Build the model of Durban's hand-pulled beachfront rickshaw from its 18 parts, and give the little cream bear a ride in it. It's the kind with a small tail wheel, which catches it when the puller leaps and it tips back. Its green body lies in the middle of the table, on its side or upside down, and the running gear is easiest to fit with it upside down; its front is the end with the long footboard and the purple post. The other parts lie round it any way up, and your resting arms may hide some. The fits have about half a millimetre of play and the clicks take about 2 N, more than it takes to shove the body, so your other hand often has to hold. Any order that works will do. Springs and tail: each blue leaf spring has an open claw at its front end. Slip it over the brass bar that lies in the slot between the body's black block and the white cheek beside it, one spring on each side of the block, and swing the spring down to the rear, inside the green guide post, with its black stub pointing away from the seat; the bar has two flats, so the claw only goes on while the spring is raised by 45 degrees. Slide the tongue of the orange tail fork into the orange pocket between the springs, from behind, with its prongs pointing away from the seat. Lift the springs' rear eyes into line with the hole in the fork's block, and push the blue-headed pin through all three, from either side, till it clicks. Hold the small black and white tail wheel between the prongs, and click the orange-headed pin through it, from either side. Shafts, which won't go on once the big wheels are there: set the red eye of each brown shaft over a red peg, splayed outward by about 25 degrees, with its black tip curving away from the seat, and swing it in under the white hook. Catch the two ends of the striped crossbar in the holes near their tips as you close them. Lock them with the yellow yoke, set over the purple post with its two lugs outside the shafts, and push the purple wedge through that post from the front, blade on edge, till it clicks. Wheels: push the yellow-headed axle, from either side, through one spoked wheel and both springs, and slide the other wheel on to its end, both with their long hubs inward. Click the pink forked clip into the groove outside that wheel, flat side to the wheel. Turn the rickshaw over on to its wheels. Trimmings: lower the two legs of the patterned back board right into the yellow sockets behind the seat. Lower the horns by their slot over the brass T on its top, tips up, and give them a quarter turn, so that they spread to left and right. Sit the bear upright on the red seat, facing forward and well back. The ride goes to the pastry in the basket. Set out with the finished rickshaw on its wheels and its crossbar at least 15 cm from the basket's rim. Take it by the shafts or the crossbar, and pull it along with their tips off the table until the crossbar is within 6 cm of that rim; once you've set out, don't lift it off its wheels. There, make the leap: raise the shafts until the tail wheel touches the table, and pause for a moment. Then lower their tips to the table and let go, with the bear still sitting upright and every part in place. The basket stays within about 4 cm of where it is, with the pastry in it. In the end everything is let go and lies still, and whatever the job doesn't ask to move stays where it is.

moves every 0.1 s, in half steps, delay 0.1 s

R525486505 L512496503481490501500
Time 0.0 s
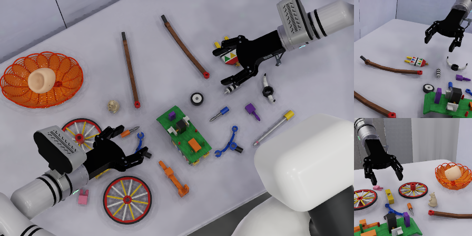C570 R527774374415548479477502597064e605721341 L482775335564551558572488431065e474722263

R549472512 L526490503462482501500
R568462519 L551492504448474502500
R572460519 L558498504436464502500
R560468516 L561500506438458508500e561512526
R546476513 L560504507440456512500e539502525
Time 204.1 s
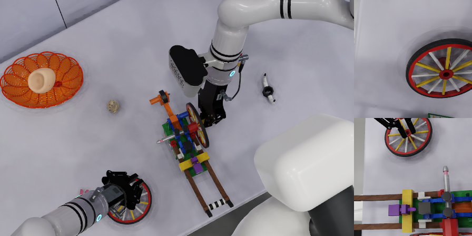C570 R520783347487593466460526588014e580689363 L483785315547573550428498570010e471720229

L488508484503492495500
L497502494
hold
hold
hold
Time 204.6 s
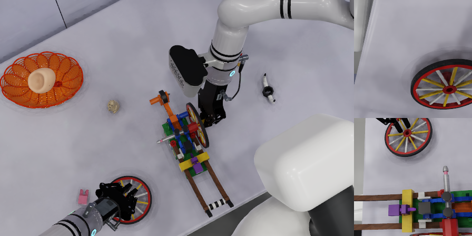C570 R520783347487593466460526588014e580689363 L481786311546571554425500566010e474720226

L507530508
L512560516
L518552517
L517526519
L510510510
L505506503
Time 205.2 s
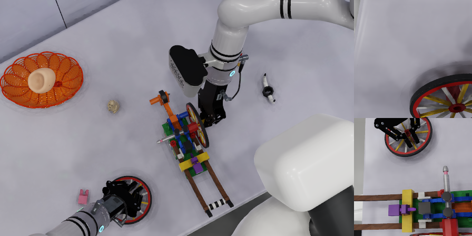C570 R520783347487593466460526588014e580689363 L483795315546570554424499565010e476723229

hold
hold
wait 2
L502502501500500500490
L502502501500498500490
hold
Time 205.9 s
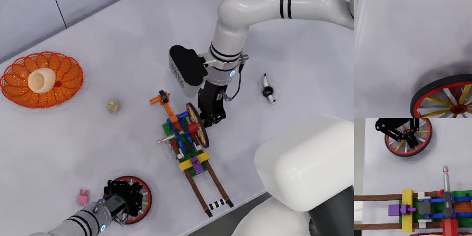C570 R520783347487593466460526588014e580689363 L483796315546570554424499566004e476723230

hold
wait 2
L500492500
L500484500
L500470500
L499460497
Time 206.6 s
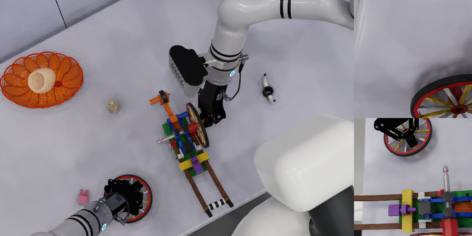C570 R520783347487593466460526588014e580689363 L484793315546570554424500565002e476723229

L497474505492488491499
L496492511483472478499
L498500520475458467499
L500500523471450458499
L501498526468448456499
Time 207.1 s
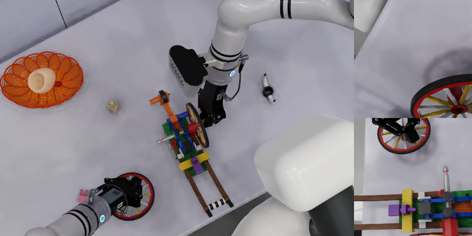C570 R520783347487593466460526588014e580689363 L484790317546570554414519548002e476722230

L502498529468448456499
L502498529469450457499
L501500526468448456499
L502498529469448454499
L502498529469450454499
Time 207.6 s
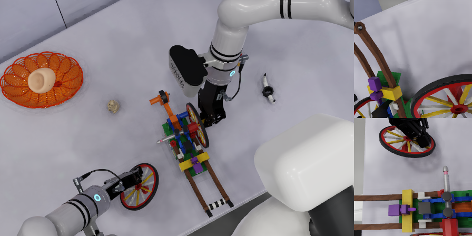C570 R520783347487593466460526588014e580689363 L484791323547568556424564486002e476724236

L502498529467450453499
L502498529466450455499
L503498527466450455499
L501498526469450454499
L500500528467450453499
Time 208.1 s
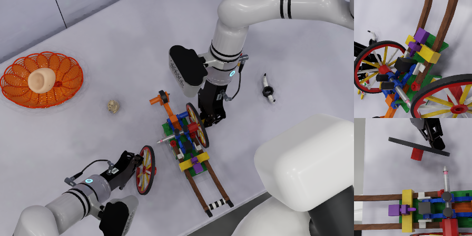C570 R520783347487593466460526588014e580689363 L485791330549566558474574438002e476725242

L500500528467452453499
L500498528472458461499
L500498523476464465499
L501498519483474474499
L499496513488480481499
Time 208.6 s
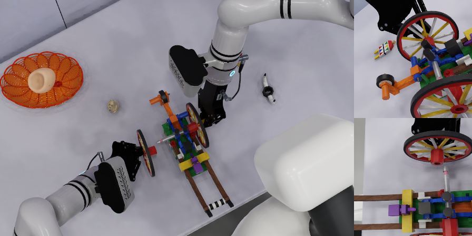C570 R520783347487593466460526588014e580689363 L485791335550563559527553420002e476726247

L498496511494490490499
L499496506
L498496503
L498496503
L498496503
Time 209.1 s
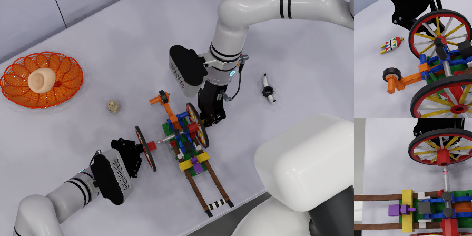C570 R520783347487593466460526588014e580689363 L485791336550563559535548420002e476726249

L496496502
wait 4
L503500502
L507500504
L510500503
L510500503
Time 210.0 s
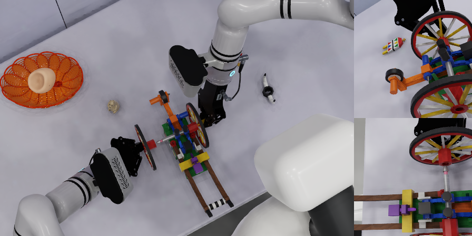C570 R520783347487593466460526588014e580689363 L485791337550562560536548420002e476726249

L510502503
L511502504
L518502506
L520502509
L523500511e503502490
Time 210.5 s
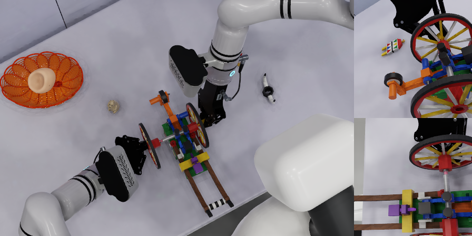C570 R520783347487593466460526588014e580689363 L487791338550563560536548420002e478726249

L523500511e502500489
L511500504
L510500503
L513500505
L515500506
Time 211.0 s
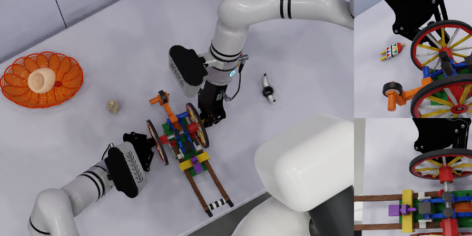C570 R520783347487593466460526588014e580689363 L492791340550563560536548420002e478727248

L511500504
L510500506
L510500506e493496492
L511500504e492496491
L505498503
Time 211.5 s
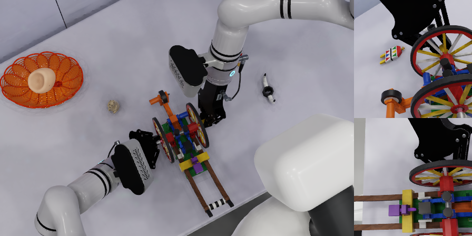C570 R520783347487593466460526588014e580689363 L495791341550562560536548420003e479727248

L503500502
hold
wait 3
L502500501500498500514
L502500501499498502507
L497494494
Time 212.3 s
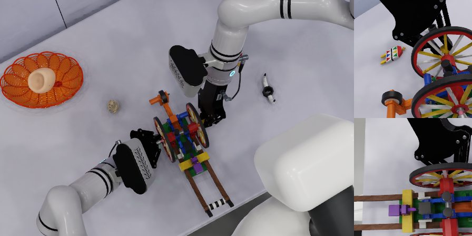C570 R520783347487593466460526588014e580689363 L495791341550563560536548420007e478727246

L489488487
L480480475
L475472472
L462488462493484496500e490490457
L451504453485470489500e502494448
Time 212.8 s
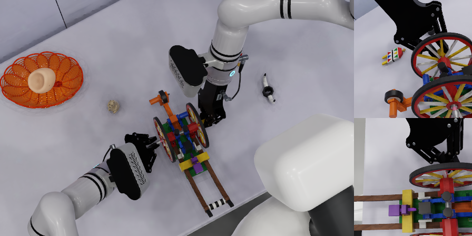C570 R520783347487593466460526588014e580689363 L492786337549563561538547420008e477726241

L432518433479454485500
L420518423476442481500
L413524415477436480519
L413522415479436481519
L415520416483436478514
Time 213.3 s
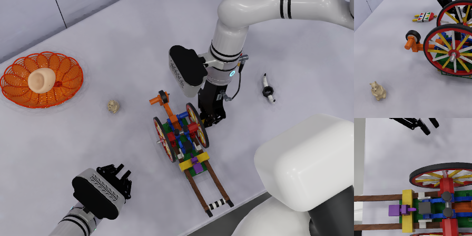C570 R520783347487593466460526588014e580689363 L474790321530567567577524441019e483725226

L415520416487436479500
L425518426490444481500
L438514436494452483500
L454510455496464486500
L465510464497472489500
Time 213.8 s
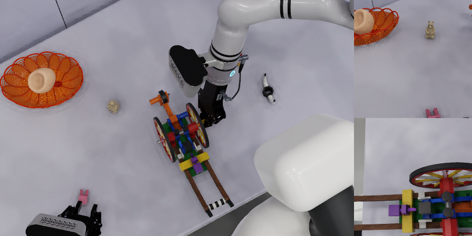C570 R520783347487593466460526588014e580689363 L456794303509570570598505483027e491723217

L484504484500484496500
L492500493501494498500
hold
hold
hold
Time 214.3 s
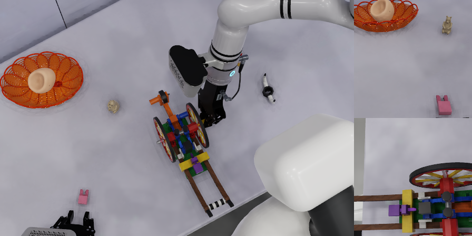C570 R520783347487593466460526588014e580689363 L452794300505570571600501492027e493723216

hold
L501510526
L505518556
L507520555
L505520535
L501514514
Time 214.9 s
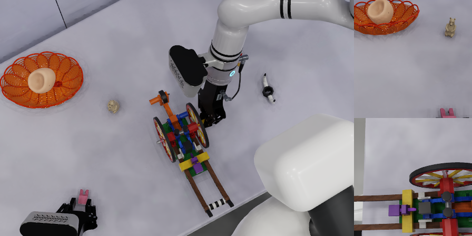C570 R520783347487593466460526588014e580689363 L453797307505570571600501492027e491725220

L504504509
hold
hold
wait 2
L501502503500500500473e492494493
L501502503500500500473e491494492
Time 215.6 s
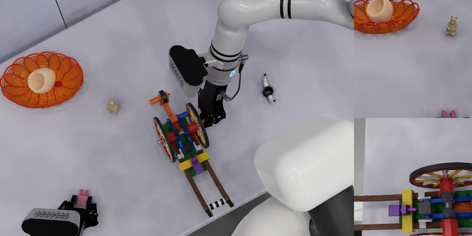C570 R520783347487593466460526588014e580689363 L453799309505570571600501492022e491725222

L497500498499500502484
L499500497500500500484
L501500498500500500484
hold
hold
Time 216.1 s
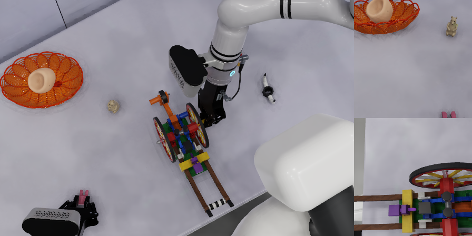C570 R520783347487593466460526588014e580689363 L453799309505570571600501492017e490725221

hold
hold
hold
L500492500
L500484500
L500472500
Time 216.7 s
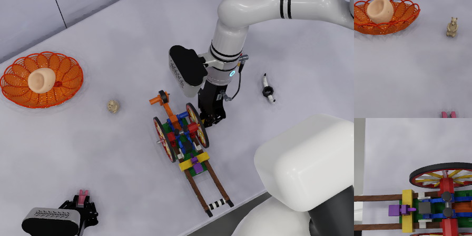C570 R520783347487593466460526588014e580689363 L453798310504570571600501493017e490725220

L501462498
L517462507495488481490
L530468515491476460490
L548464528485468443490
L556458535480460431490
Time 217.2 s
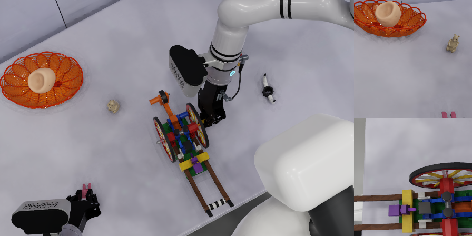C570 R520783347487593466460526588014e580689363 L457789312510572569597479508017e488723219

L559458539478458430490
L560464537474456429490
L560466540470454432490
L561468542467456433490
L562474541464456435490
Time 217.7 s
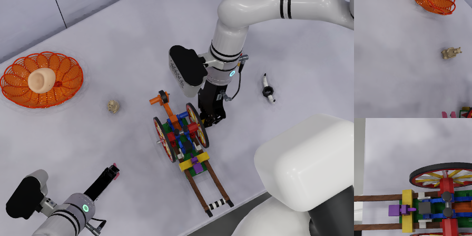C570 R520783347487593466460526588014e580689363 L472780320531574560551434555017e480725230

L562478541459454435490e486508575
L564480542455454437490e491506580
L566484541454456439490
L560488537458464448490
L549494531462468457490
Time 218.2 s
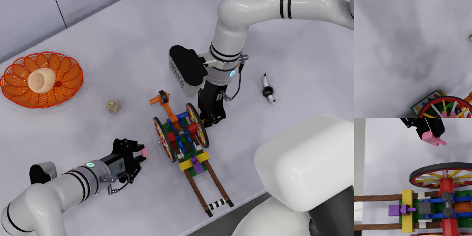C570 R520783347487593466460526588014e580689363 L487776330550572548482454587017e477726247

L537496524471476470490
L529500517478484478490
L515500511488492489490
L506498506e492496502
Le493496496
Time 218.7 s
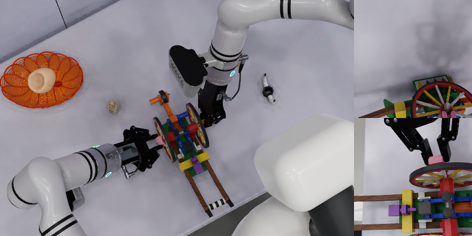C570 R520783347487593466460526588014e580689363 L494776334557570543460478589017e476725256

hold
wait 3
L502502501
L503502502499498497490
L502504501
L502506501
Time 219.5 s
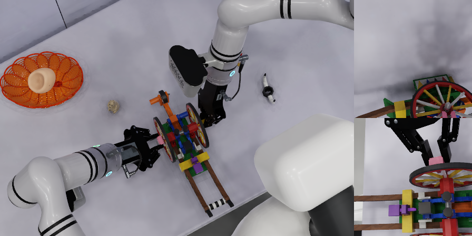C570 R520783347487593466460526588014e580689363 L494776334558570543460479589017e475725255

L501506503
L501506503e492496491
L501508503e490496490
L496508502
L497510501
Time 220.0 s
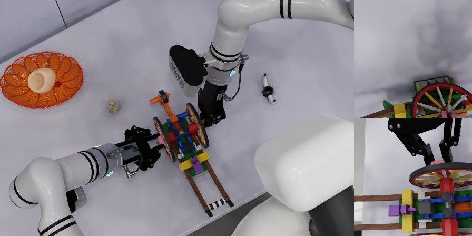C570 R520783347487593466460526588014e580689363 L494778335558569543459479589017e474724255

L499510502
L499510502
L499512502
L499508502
L500504500
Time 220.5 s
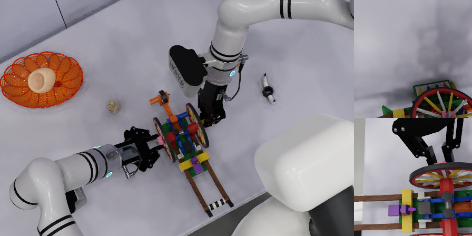C570 R520783347487593466460526588014e580689363 L494780335558569543459479589017e474724255

hold
hold
R500500500500500500514 L500502500501500503514
R500500500500500500510 L500502500501500503510
R502490504500500500506 L494494494500500500508
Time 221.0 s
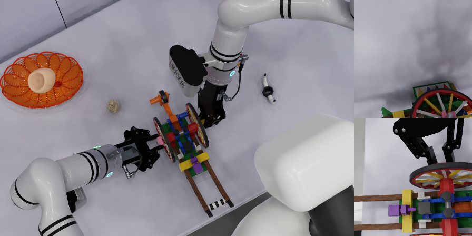C570 R520783347487593466460526588020e580689363 L494781335557570543459479589022e474724255

R503482506 L489484491
R506466513 L479474485
R506458517 L473466482
R510468519496504511500 L489456491493498508500
R512482516490508522500 L510446503488498514500
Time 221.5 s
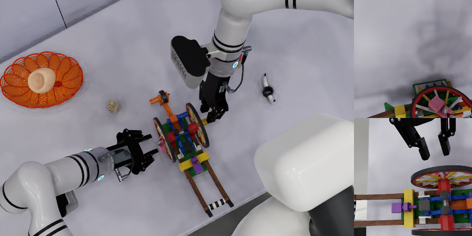C570 R520777349485593465459526588023e584687364 L490775332557571543458480589026e472722255

R524490523484512532500 L536436518478502526493
R524488526481516540500 L543434525469500538493
R529490526482518536500 L552454535468502544495
R527492521482514531500 L554482534467502545500
R517494514486510524500 L550510529471502539500
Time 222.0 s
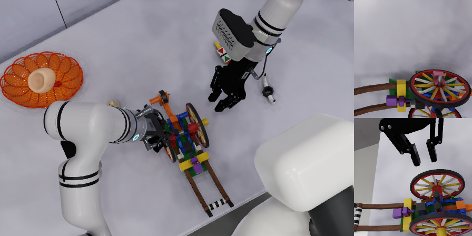C570 R525773353456578456458525587023e605693365 L499763337534591523457493590020e470715273

R516498509488510516500 L544528528475502534500e543450594
R505496499495504509500 L529536517481500524500e530462559
L522526517491502516500
L510516506496500507500
R502502504 L509504505
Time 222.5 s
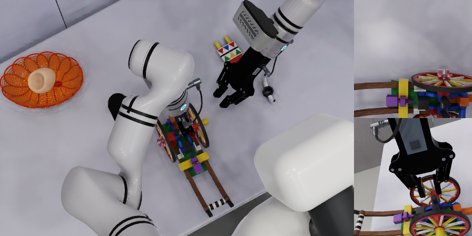C570 R527772354446570454459526588023e612697362 L507770341512599505457500590020e478706292

R502502504
hold
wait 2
L493528496
L483558493
L487556490
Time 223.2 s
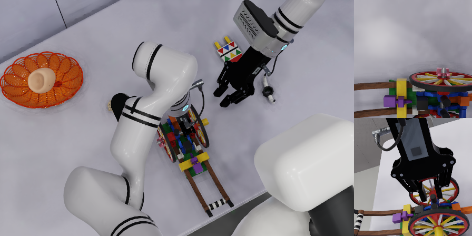C570 R527772355446571454460526588023e612697362 L507774342512599506458499591020e479707291

L498536496
L503516499e491494499
L501508498e486488504
hold
hold
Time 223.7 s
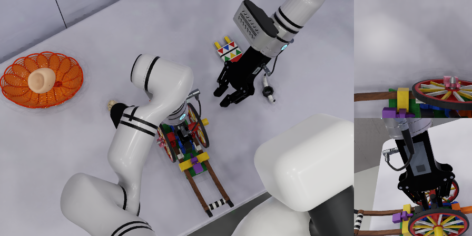C570 R527772355446571454460526588023e612697362 L506780341512599506458500591020e477708289

hold
hold
L497500501499502502480e490486506
L500500500499502502480e487484506
L499498502500500500490
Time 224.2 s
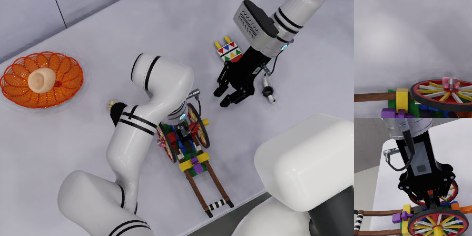C570 R527772355446571454460526588023e612697362 L506780341512599505458500591010e477707289

L499500502500500500491
L500500500500500500491
hold
hold
hold
